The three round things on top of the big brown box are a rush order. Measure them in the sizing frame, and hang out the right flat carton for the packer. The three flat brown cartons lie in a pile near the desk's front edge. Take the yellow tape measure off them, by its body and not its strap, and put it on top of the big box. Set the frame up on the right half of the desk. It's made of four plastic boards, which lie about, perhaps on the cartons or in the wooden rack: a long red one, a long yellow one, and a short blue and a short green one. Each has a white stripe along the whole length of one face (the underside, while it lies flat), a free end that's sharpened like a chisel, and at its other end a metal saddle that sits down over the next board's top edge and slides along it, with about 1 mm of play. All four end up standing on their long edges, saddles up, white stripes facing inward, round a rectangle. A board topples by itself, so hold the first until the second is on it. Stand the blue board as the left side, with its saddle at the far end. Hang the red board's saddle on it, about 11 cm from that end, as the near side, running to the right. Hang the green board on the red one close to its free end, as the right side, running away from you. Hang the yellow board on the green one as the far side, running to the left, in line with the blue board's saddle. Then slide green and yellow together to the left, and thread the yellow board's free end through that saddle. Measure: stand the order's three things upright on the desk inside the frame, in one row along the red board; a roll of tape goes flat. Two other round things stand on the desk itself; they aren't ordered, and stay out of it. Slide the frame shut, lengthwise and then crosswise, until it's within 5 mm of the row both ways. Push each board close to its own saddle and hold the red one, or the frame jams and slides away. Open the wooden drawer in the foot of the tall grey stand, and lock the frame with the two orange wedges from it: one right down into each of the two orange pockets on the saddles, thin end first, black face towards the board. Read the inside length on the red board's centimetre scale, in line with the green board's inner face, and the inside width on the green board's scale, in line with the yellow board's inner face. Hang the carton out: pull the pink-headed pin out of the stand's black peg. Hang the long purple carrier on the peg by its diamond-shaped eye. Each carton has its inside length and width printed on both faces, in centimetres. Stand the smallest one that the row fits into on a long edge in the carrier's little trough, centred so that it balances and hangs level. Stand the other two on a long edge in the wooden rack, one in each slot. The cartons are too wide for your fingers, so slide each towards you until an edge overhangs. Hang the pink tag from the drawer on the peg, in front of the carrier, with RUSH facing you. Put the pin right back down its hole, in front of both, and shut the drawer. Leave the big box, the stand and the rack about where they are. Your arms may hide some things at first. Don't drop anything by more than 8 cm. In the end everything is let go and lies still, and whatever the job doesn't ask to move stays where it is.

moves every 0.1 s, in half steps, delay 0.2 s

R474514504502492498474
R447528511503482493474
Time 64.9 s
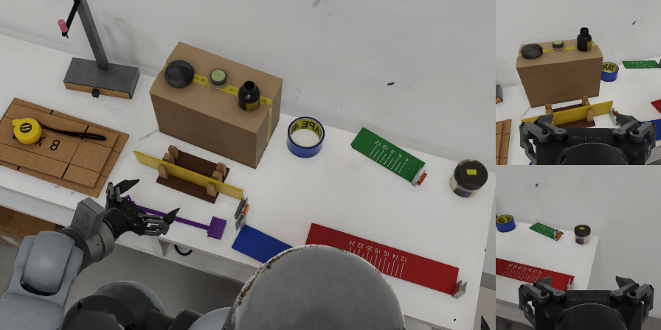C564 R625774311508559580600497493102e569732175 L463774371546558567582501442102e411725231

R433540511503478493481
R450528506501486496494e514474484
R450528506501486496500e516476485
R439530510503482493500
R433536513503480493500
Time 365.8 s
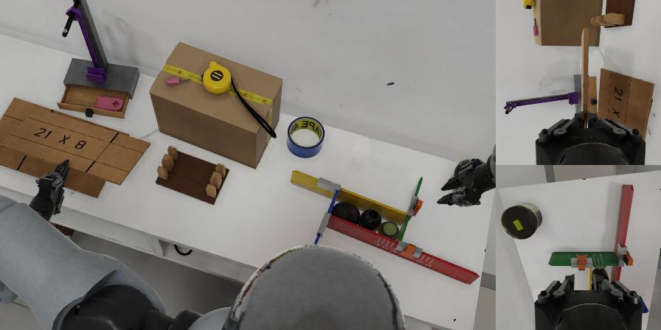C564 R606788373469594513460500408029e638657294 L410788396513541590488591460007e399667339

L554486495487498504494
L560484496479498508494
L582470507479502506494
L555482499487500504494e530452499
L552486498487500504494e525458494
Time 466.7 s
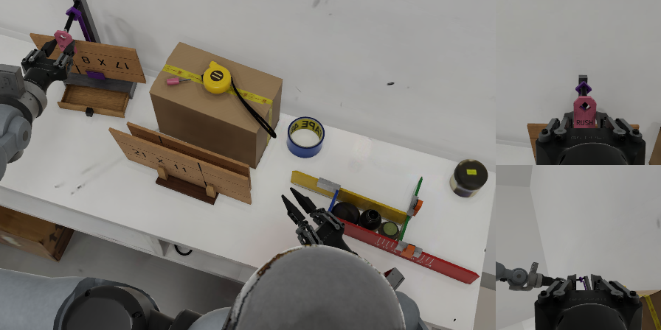C564 R524754362437468570565527571023e610760230 L407758453517532593598499482036e380690303

L501500508
L501500508
L499500504
hold
hold
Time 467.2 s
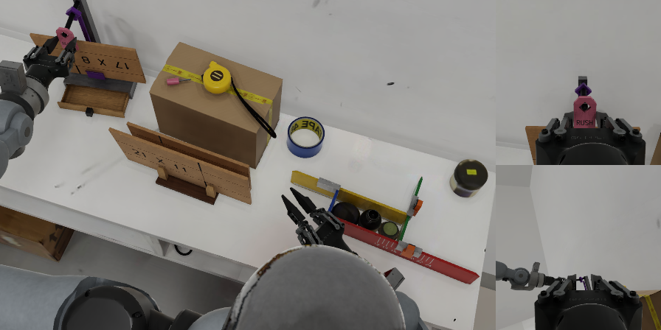C564 R524754362437468570565527571023e610760230 L408758455517532593598499482036e380689305

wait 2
L503500508
L505502515
L505500515
L500500512
L500502512
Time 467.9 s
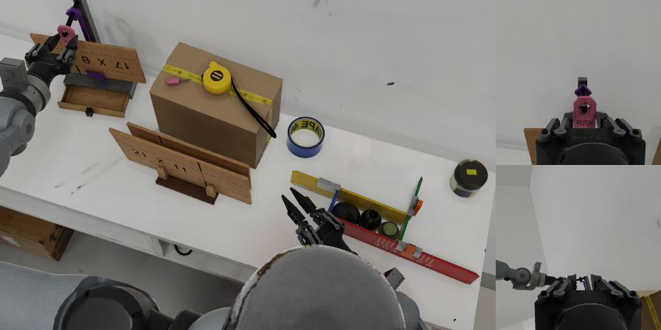C564 R524754362437468570565527571023e610760230 L408758457517532593598498482036e381688308

L504500513
L502500510
L501502508
L501504508
L501502506
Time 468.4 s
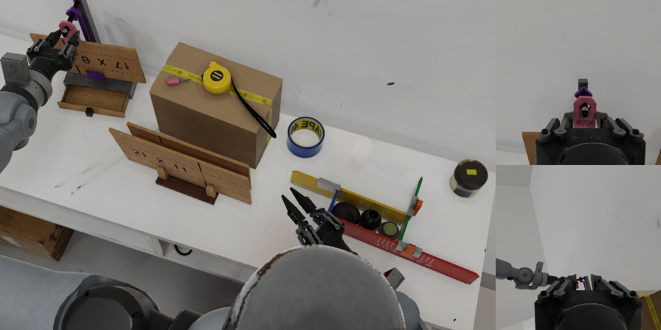C564 R524754362437468570565527571023e610760230 L408758460517532593598498483036e382688311

hold
hold
hold
hold
L502504500
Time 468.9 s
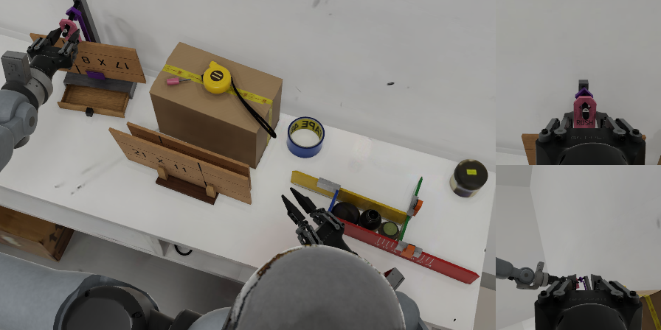C564 R524754362437468570565527571023e610760230 L409758461517532593598499483036e382687312

L502506500
L500504500498500500515
L500502498498500500515
L500500498500500500514
L500498500500500500505
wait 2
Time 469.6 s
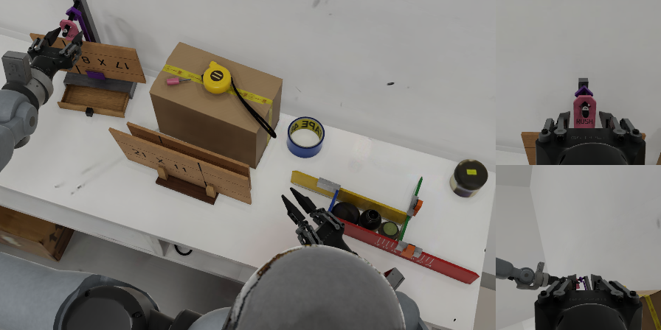C564 R524754362437468570565527571023e610760230 L409759461517533593598498483049e382687312

hold
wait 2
L495490472
L491480443
L493486457
L508486460496506503482
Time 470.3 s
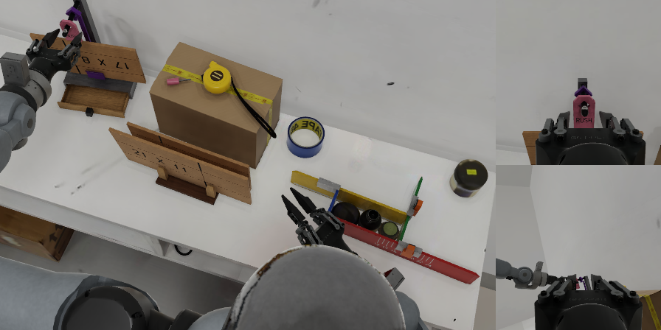C564 R524754362437468570565527571023e610760230 L407758457517533593598499482049e381688308

L514486447493514507482
L526504449488520512487
L555520467482526515500
L572520484482530515500
L567522489482530515500
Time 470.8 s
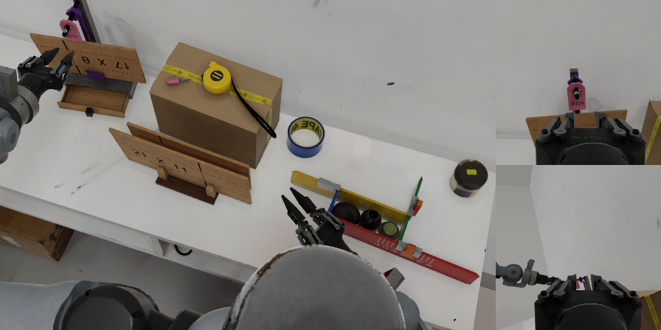C564 R524754362437468570565527571023e610760230 L410758445524542588596504472032e379691295

L560522492483530517500
L554518495485530517500
L552516498485530517500
L549514500483528517500
L545510503483528517500
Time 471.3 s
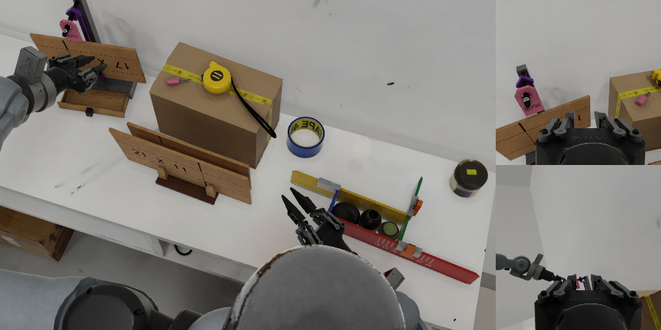C564 R524754362437468570565527571023e610760230 L428763442539559571583511445032e380688304

L543508503485528517500
L539508504485528517500
L541508503483528517500
L539504506485528517500
L539502504485528517500
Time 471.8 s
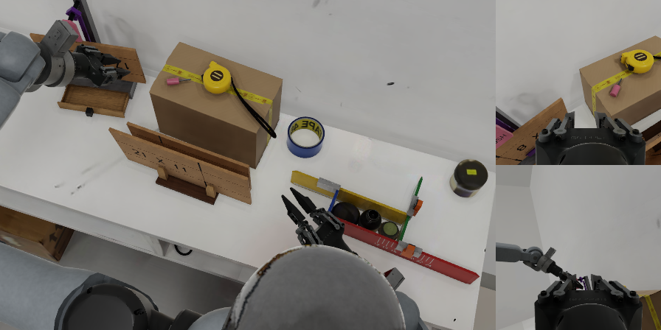C564 R524754362437468570565527571023e610760230 L439766441545574551565512425032e384686317

L537504502485528517500
L539506502485528519500
L535508500485526517500
L528506499486522514500
L518506501490516512500
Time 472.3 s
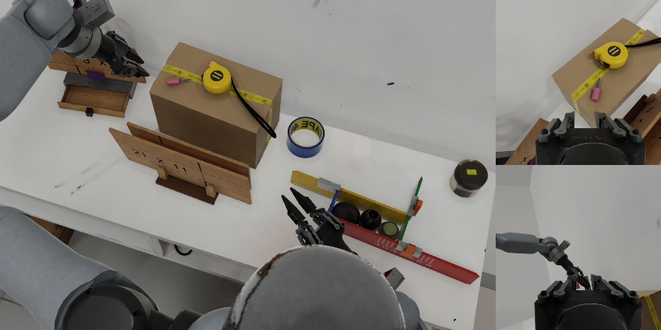C564 R524754362437468570565527571023e610760230 L451768440542587524539507408032e394681336

L509504503495508507500
L508504501497508505500
L510504498495510505500
L516504499495510505500
L512504500495508505500
